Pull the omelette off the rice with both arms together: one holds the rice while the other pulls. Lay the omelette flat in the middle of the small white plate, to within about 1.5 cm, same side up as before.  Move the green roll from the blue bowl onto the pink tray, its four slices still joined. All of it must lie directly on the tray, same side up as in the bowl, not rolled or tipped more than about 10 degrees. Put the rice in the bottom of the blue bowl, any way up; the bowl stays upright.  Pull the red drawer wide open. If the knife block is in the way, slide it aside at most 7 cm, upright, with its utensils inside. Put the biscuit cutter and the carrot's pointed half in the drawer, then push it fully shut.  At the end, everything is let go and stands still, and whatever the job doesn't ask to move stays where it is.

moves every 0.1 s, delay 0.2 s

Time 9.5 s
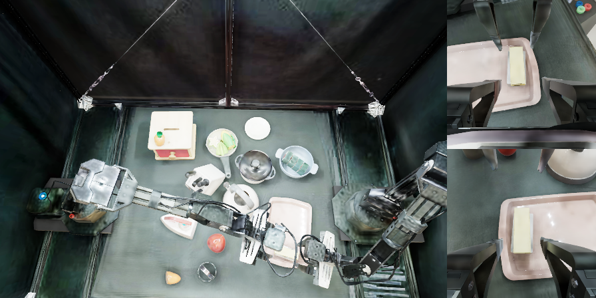C566 R552742268434573517474499404048 L538732269565572476534500594048

R492513505 L514523502
R494510504 L510528503
R496505504 L506527504
R499501503 L504522504
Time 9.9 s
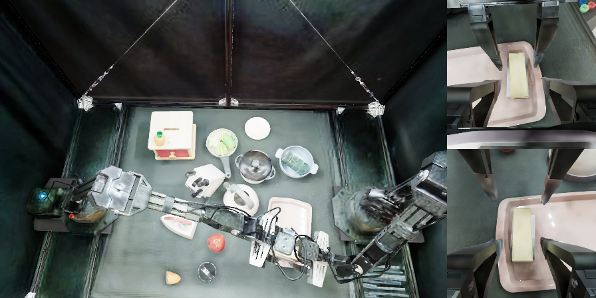C566 R549746269434573517474499404048 L542738268564573476535500594048

R499500503 L502520505
R499500502 L500520505
R499500503 L499520505
R499500503 L499517505
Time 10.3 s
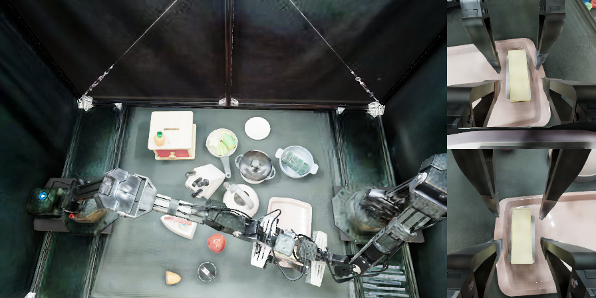C566 R549747269434573517474499403048 L544743268565572476535500594048

R499500503 L499516505
R499500503 L498516505
R499500503 L498517505
R499500503 L498517505
